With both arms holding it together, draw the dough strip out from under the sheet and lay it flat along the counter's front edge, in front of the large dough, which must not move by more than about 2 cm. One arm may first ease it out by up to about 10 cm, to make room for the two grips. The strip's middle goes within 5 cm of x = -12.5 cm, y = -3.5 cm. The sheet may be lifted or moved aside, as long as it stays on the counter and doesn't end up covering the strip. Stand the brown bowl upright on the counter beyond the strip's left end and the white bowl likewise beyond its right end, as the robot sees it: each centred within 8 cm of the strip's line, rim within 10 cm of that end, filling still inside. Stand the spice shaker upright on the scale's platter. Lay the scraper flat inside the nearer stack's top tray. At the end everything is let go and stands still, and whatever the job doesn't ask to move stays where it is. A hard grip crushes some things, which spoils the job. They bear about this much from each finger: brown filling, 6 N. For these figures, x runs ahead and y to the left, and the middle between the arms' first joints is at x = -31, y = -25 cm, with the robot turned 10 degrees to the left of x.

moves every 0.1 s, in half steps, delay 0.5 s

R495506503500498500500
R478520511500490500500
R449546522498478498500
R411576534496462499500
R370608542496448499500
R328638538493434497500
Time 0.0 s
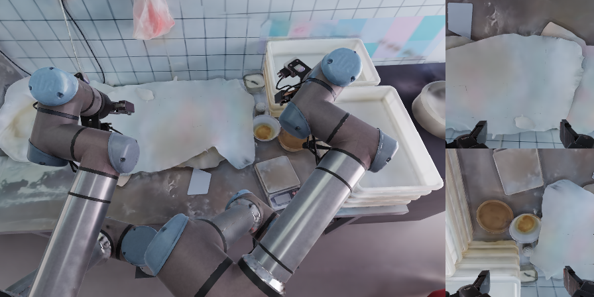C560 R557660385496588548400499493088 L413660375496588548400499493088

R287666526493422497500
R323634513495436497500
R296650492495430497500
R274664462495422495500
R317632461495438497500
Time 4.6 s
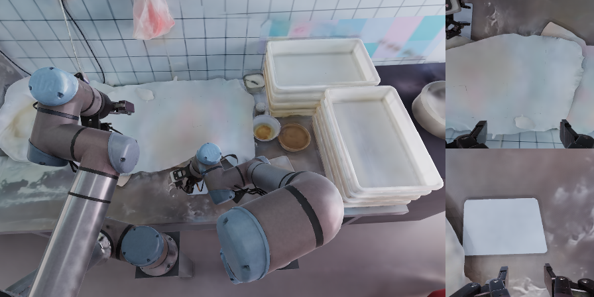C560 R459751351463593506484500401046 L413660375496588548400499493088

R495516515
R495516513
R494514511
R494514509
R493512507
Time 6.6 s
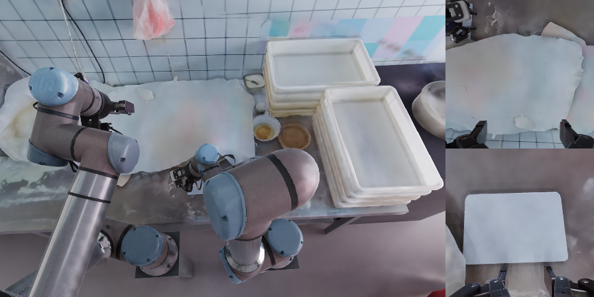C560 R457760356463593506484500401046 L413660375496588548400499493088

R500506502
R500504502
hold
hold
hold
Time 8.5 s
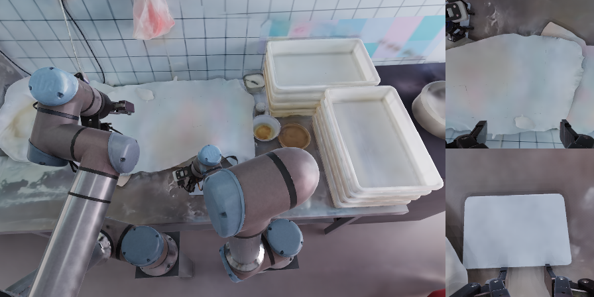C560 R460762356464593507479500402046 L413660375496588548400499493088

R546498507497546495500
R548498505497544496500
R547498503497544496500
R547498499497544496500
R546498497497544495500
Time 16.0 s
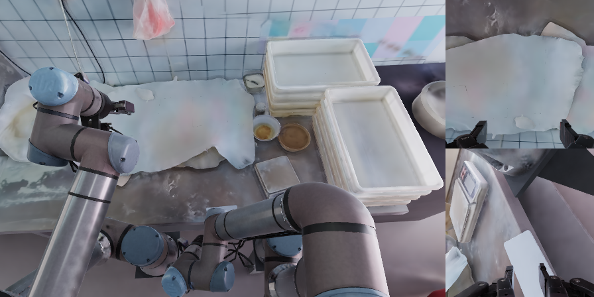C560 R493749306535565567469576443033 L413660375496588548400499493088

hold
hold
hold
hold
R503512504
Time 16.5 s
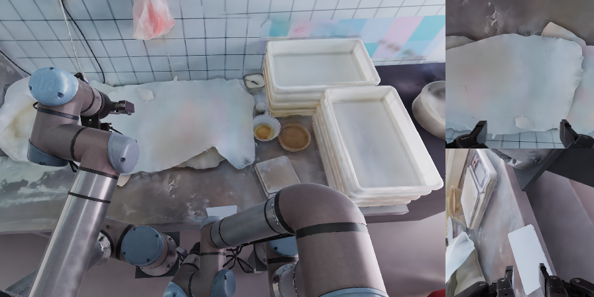C560 R491748304531560574477580444033 L413660375496588548400499493088

R503522505
R504532509
R506538511
R506542511
R506542511
R506544511
R506544511
R508544511
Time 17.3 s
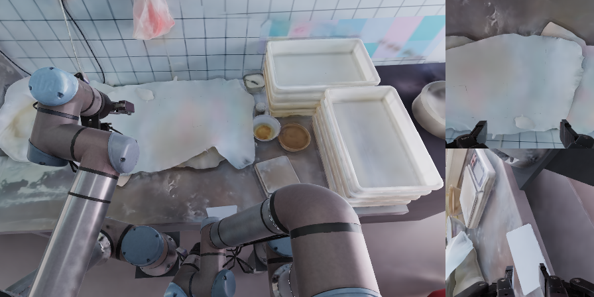C560 R491750304530560574477580444033 L413660375496588548400499493088

R508544511
R509540516
R510536520
R514526528
R515516534
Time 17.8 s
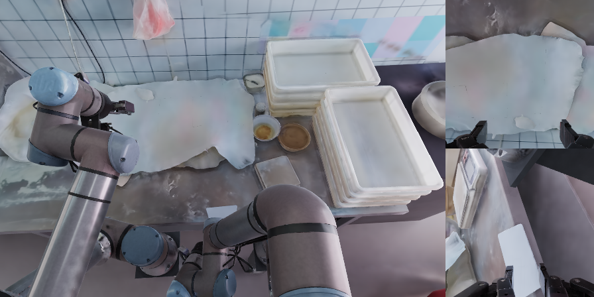C560 R491756306530560574477580444033 L413660375496588548400499493088

R517506535
R518498537
R514486528
R512476520
R507476513500500500467
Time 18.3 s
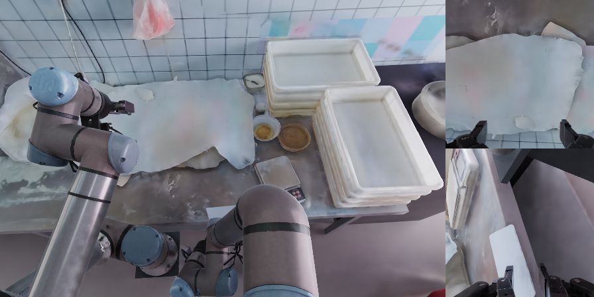C560 R492762308530560574477580444033 L413660375496588548400499493088

R505482507500500500467
R505488503500500500467
R502494502
R502496502500500500479
R502500500500500500488
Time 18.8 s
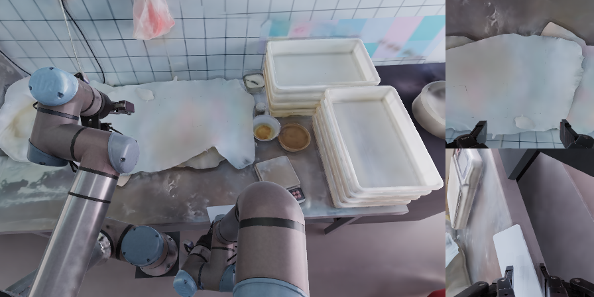C560 R494761313530560574477580444033 L413660375496588548400499493088

R502500500500500500488
R502500500500500500488
hold
hold
hold
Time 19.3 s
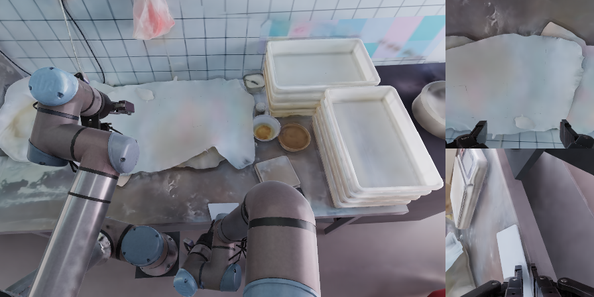C560 R495759314530560574477580445012 L413660375496588548400499493088

hold
R500490500
R500478500
R500466500
R498458502
R499454504
R499452506500500500491
R500450508500500500492
R500450510500500500493
R500450510500500500495
R502450512
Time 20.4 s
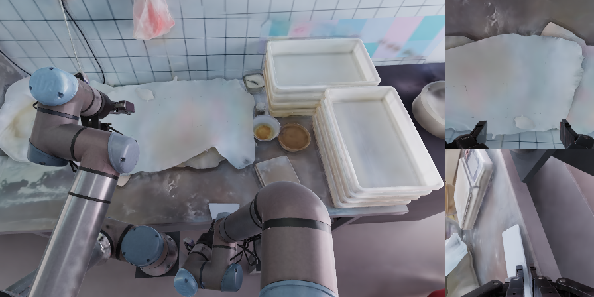C560 R495756314530560574477580445009 L413660375496588548400499493088

R502450512
R502450512
R503450514
R501450514
R500462510
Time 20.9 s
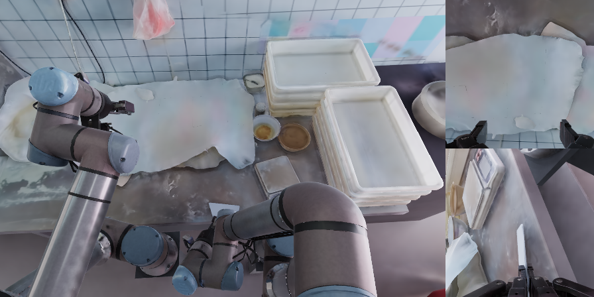C560 R496749315530560574477580444003 L413660375496588548400499493088

R500472508
R499482504
R498490502
R496494503
R496496503
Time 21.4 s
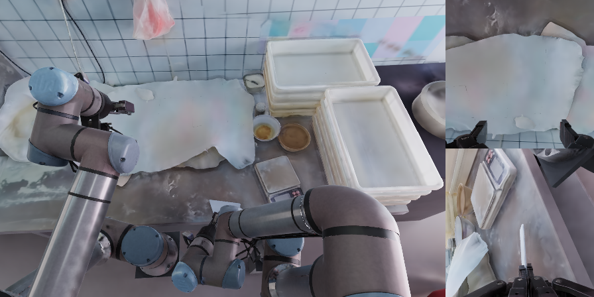C560 R496742316531560574477580444002 L413660375496588548400499493088

R496496503
hold
hold
hold
hold
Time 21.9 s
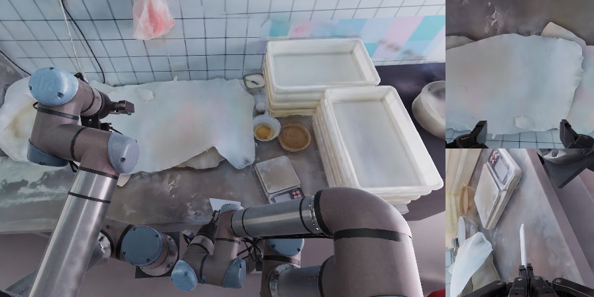C560 R497739317531560574477580444002 L413660375496588548400499493088

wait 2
R501502504496502499498
R502502510491506496498
R504502518486510493498
R505502525480514492498
R507500533473516489498
R508498541467520488498
R510496549461522489498
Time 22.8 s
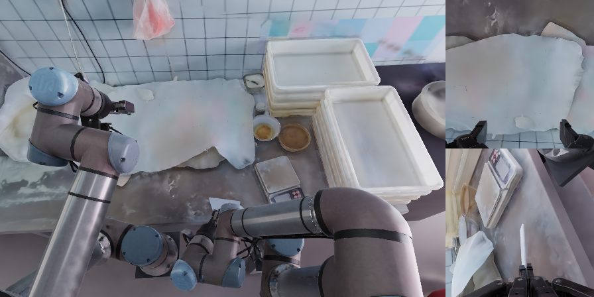C560 R496739317531560574478580444002 L413660375496588548400499493088

R511494557457522490498
R515490566452524493498
R519484574449524498498
R523478583445524503498
R526472591443522509498
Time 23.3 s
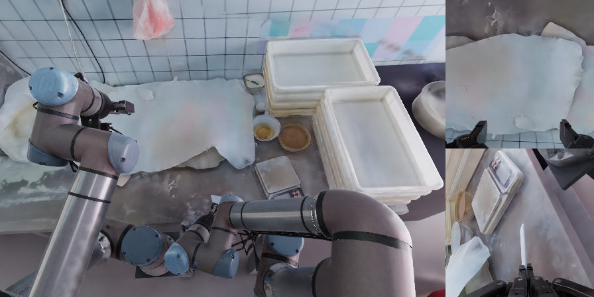C560 R497739321539566564477574437002 L413660375496588548400499493088

R532466598442522518498
R540458606444520524498
R547448613449518531498
R556440619455514538498
R567430623460512543498
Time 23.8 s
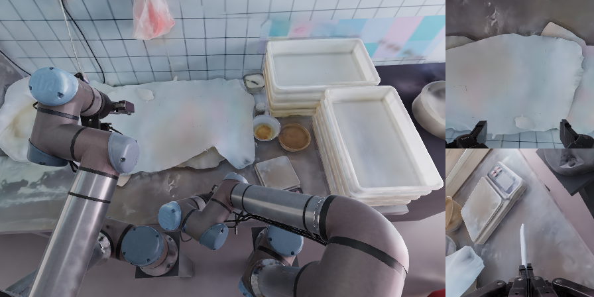C560 R499737331548578541471558424002 L413660375496588548400499493088

R580420627467510547498
R595410628476508552498
R609402629486506554498
R625392626496504554498
R638386619506502552498
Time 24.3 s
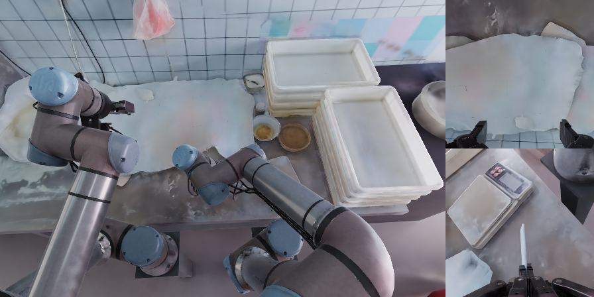C560 R505731347540591511457530415002 L413660375496588548400499493088

R651378611516502548498
R661372600523500542498
R671368588530500537498
R676364575535498532498
R679364560540498525498
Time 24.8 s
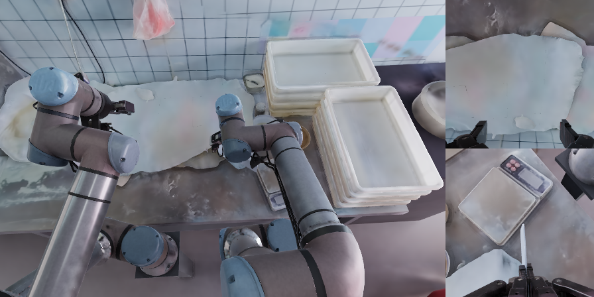C560 R520718367515599498449506414002 L413660375496588548400499493088

R680364544542498518498
R675366530545498511498
R671368517544498505498
R662374506543498500498
R651380498540500494498
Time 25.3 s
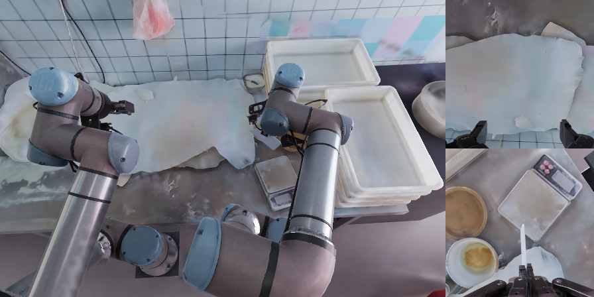C560 R544699382493599509447504415002 L413660375496588548400499493088

R637390491537500491498
R622400486533500489498
R605412483528500488498
R588426482524500489498
R568442484518500490498
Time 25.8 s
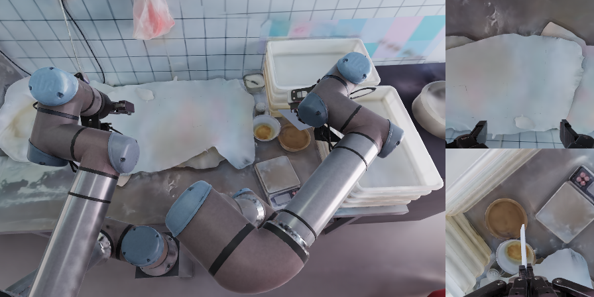C560 R570679386487594531448520417002 L413660375496588548400499493088

R549458488513500493498
R531472492509500494498
R517484495
R508492498
R504496499
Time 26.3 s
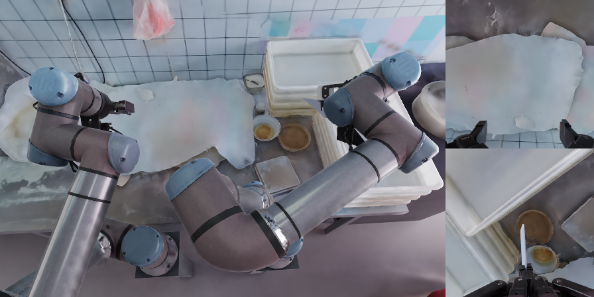C560 R588665385491588546449536422002 L413660375496588548400499493088

hold
hold
hold
R507504505
R532518516506494499498
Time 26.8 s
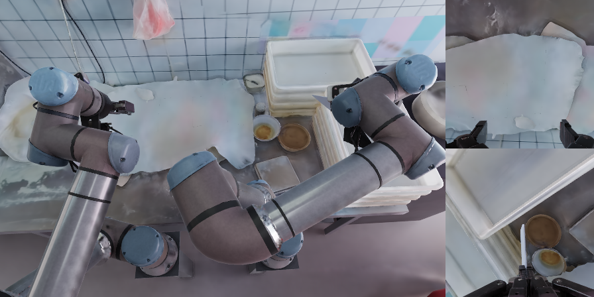C560 R592661383494586550450541423002 L413660375496588548400499493088

R567540529511486494498
R608568542520476490498
R645596551527468484498
R673618549534462477498
R690636542541460469498
R695646528544458465498
R688650513545460460498
R671644498543464459498
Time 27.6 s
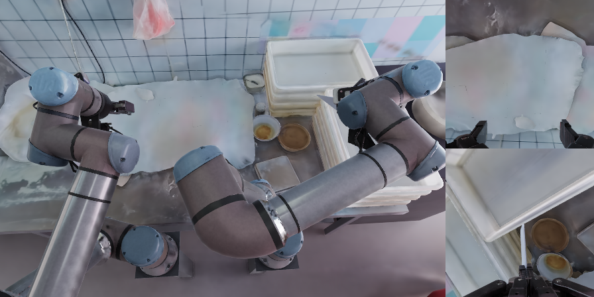C560 R600664386494584554455546423002 L413660375496588548400499493088

R646632487538470458498
R616612481533476463498
R584584481525484471498
R552556485516490480498
R529534492510494490498
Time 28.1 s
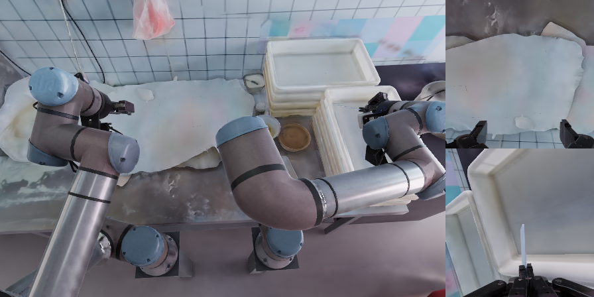C560 R627683392493572569480566428002 L413660375496588548400499493088

R513518495505498495498
R506510499
R502506500
R500506500
R500504500
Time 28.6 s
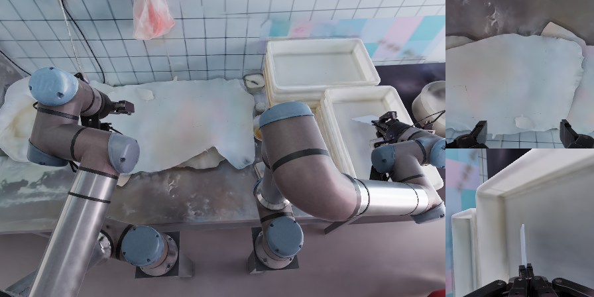C560 R644698390496561579501579439002 L413660375496588548400499493088

hold
hold
hold
R498510500
R498520500
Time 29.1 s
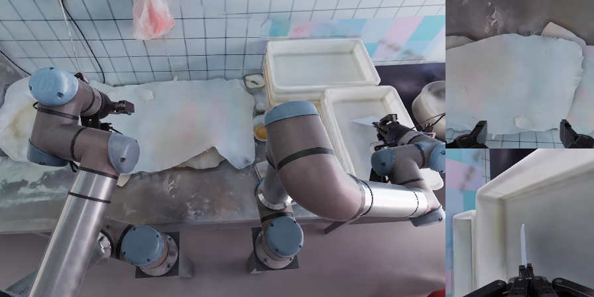C560 R645700390497560580503580440002 L413660375496588548400499493088

R499528496500500500520
R500534490500500500520
R501538485500498500520
R500538482500498500520
R500540482500500500509
R500540480
R502536477
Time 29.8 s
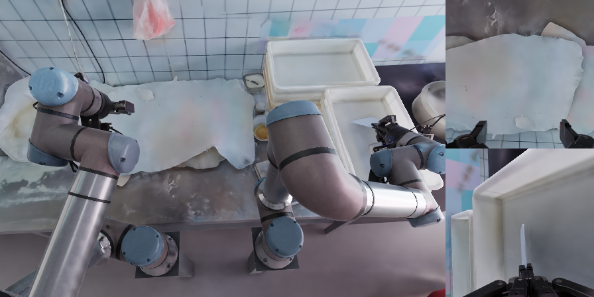C560 R645702390497560580502580440002 L413660375496588548400499493088

R503532473
R502524467
R503516463
R502510459
R502502457
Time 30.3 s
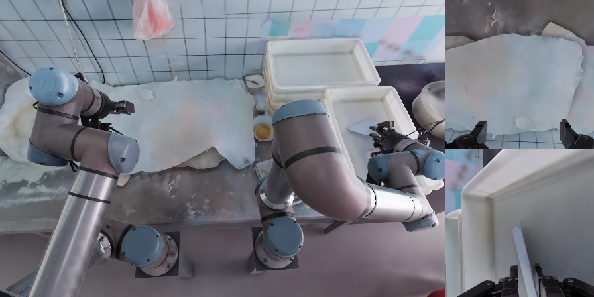C560 R645708387496560580502580440022 L413660375496588548400499493088

R502500457
R501498455
R501498455
R501498455
R501496465
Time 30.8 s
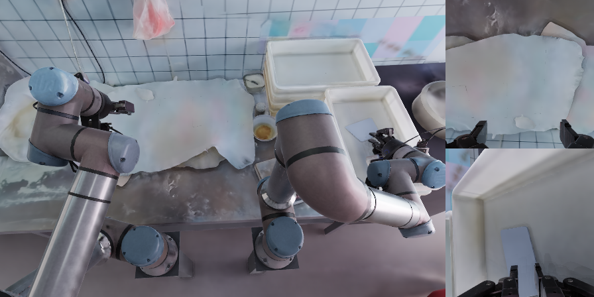C560 R646712382497560580502580440022 L413660375496588548400499493088

R500486478
R500474488
R501462494500498498540
R501454496500498498540
R502450498500498498540
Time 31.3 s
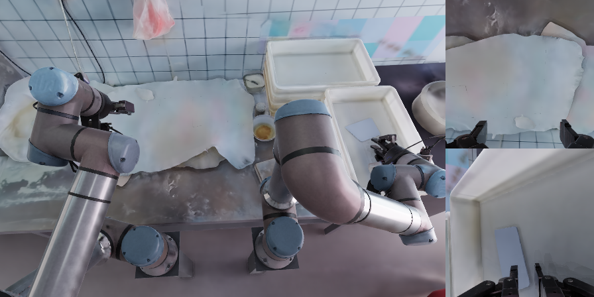C560 R646712376497560580502580440022 L413660375496588548400499493088

R502448498500500498540
R502448500500500498540
R502448500500500498538
R502460500500500498525
R500470500500500500526
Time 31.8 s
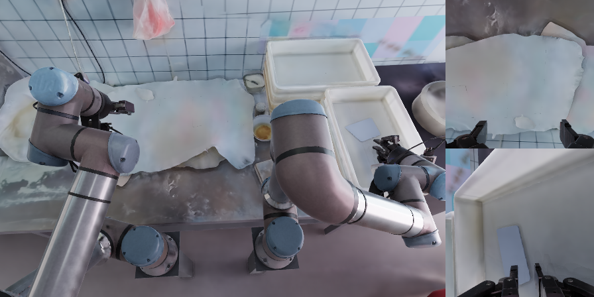C560 R646709374496560580502580440028 L413660375496588548400499493088

R500482500500500500517
R500488500
R500492500
R502494500
R502496500
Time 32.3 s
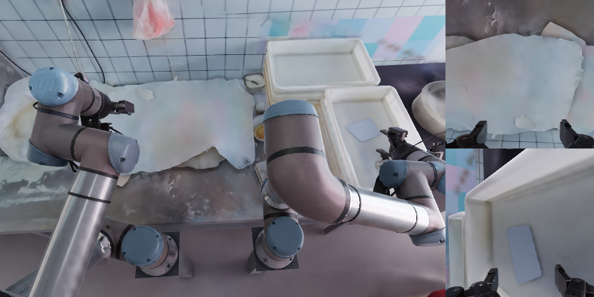C560 R646702374496560580502580440077 L413660375496588548400499493088

hold
hold
hold
hold
hold
